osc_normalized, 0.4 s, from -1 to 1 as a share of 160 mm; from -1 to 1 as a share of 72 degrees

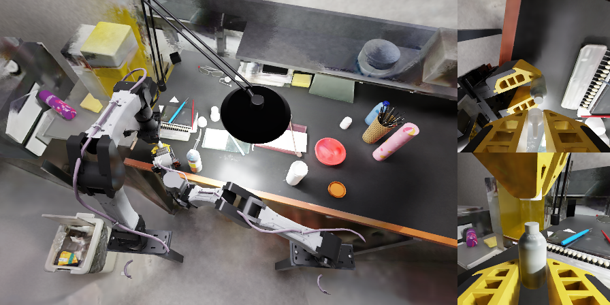R 341 294 61, 90 43 13, 43 -90 1, 21. L 341 296 134, -2 0 -100, 100 10 -2, 13. Camera -99 -1 908, 46 3 -89, 7 -100 0

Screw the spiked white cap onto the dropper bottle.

[0.000, 0.000, 0.000, 0.000, 0.000, 0.000, 0.91, 0.008, 0.001, -0.015, 0.000, 0.000, -0.001, 1.00]
